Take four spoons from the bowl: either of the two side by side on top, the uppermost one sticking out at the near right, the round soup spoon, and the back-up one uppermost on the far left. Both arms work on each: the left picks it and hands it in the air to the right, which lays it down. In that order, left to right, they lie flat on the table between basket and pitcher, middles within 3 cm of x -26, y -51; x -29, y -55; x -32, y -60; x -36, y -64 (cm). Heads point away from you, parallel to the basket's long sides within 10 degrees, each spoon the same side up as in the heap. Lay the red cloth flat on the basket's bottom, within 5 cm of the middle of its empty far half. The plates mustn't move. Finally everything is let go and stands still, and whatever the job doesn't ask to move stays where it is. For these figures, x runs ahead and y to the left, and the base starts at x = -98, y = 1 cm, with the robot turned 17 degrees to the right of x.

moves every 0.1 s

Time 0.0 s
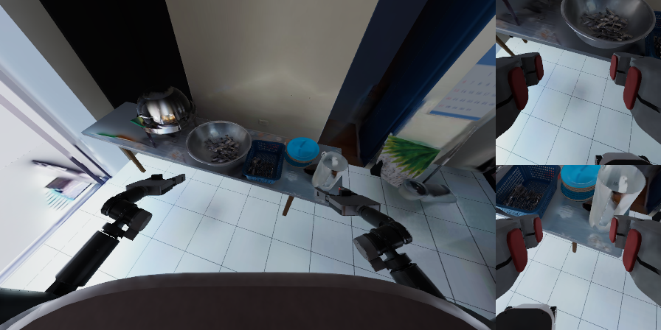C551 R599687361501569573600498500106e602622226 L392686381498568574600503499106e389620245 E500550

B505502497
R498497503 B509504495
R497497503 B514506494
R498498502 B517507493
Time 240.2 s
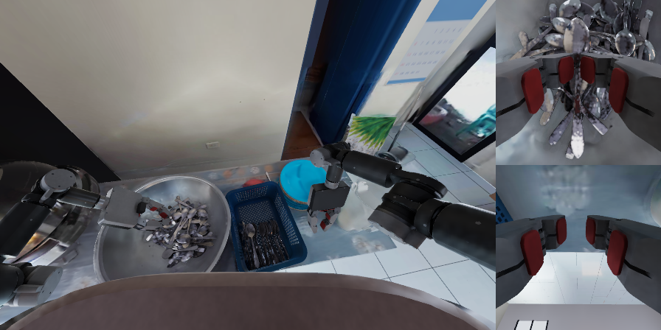C551 R583702318504595469599500513034e590580296 L405697328553584512521500402012e364606259 E500550

hold
hold
hold
hold
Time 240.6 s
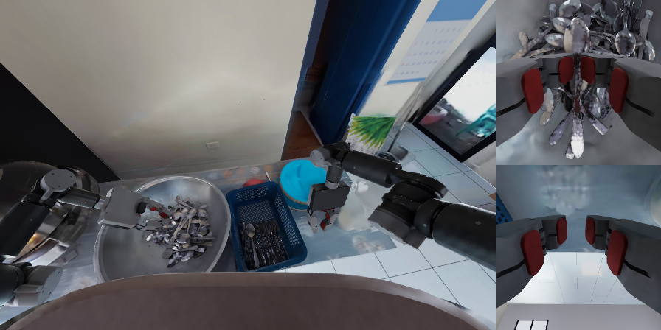C551 R583702318504595469599500513034e590580296 L405697328553584512521500402012e364606259 E500550

hold
hold
hold
hold
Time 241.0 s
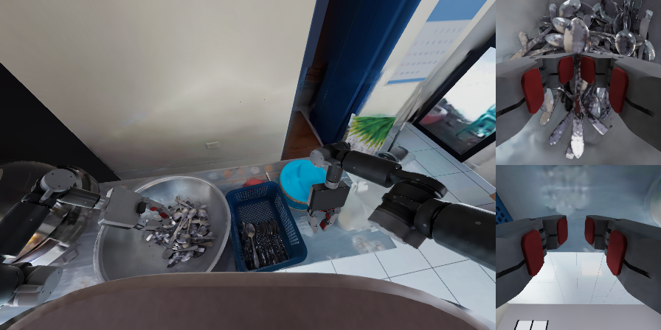C551 R583702318504595469599500513035e590580296 L405697328553584512521500402012e364606259 E500550

hold
hold
hold
hold
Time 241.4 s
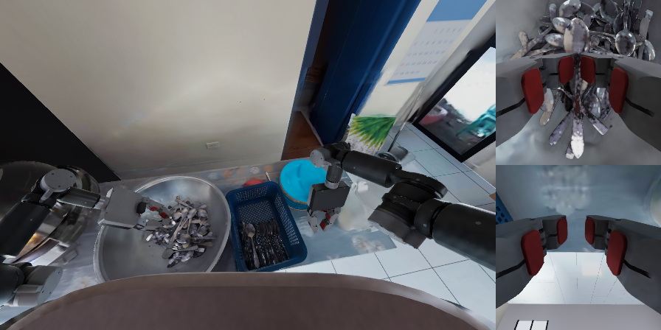C551 R583702318504595469599500513035e590580296 L405697328553584512521500402012e364606259 E500550

hold
hold
hold
hold
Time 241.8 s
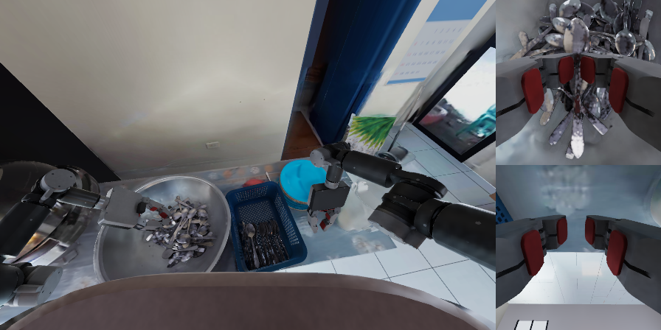C551 R583702318504595469599500513036e590580296 L405697328553584512521500402012e364606259 E500550

hold
hold
hold
hold
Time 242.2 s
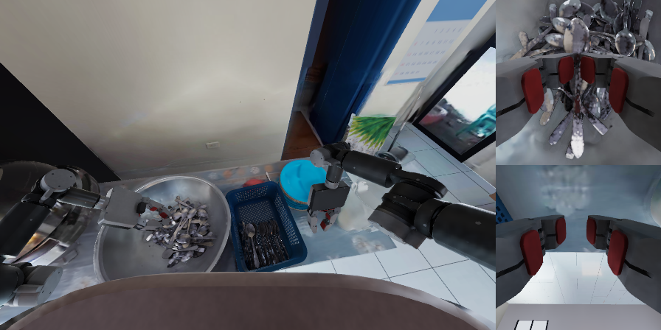C551 R583702318504595469599500513038e590580296 L405697328553584512521500402012e364606259 E500550

hold
hold
hold
hold
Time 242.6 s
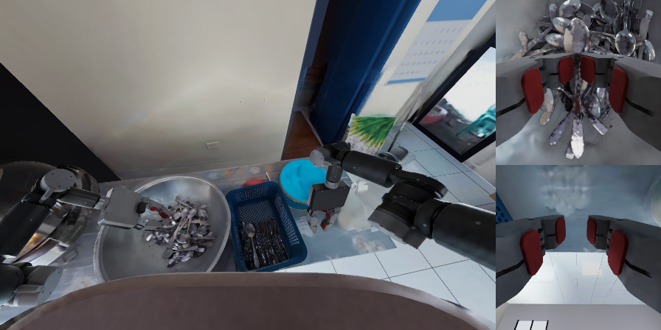C551 R583702318504595469599500513038e590580296 L405697328553584512521500402012e364606259 E500550

hold
hold
hold
hold
